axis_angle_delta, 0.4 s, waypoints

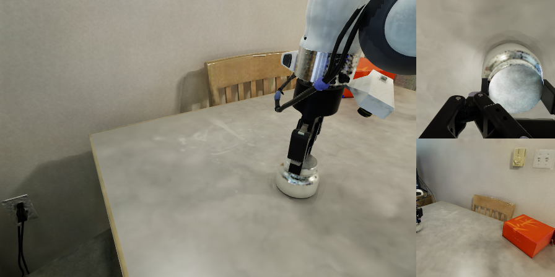R 529 276 63, 2 1 -100, -47 88 -1, 63. Camera 262 627 353, 76 -41 -51, -48 -88 -1

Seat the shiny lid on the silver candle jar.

position: 0.4 0.4 -0.5; rotation: -0.34 0.94 0.00 1.6; gripper: 2.2
